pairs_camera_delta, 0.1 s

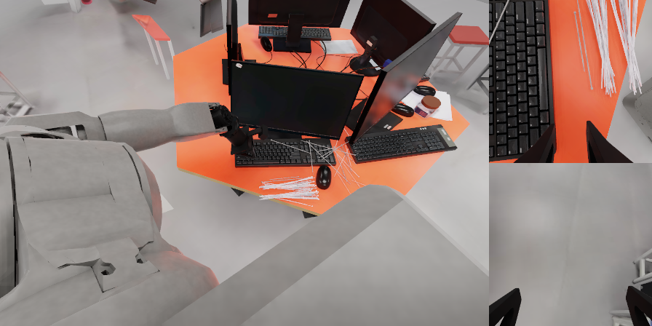R 635 426 577, 70 5 72, 54 62 -57, 89. L 29 -37 889, 51 48 71, -4 84 -54, 26. Base. Head 58 57. Camera 871, 0 -55 -83

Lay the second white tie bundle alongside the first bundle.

R: position x=+0 y=+0 z=+0 rotation rx=+0.0 ry=-0.1 rz=+0.1 grip=-1 | L: position x=-14 y=-6 z=+4 rotation rx=-0.3 ry=-0.3 rz=+0.2 grip=+1 | base forward=+0 left=+0 turn_left=+0.0
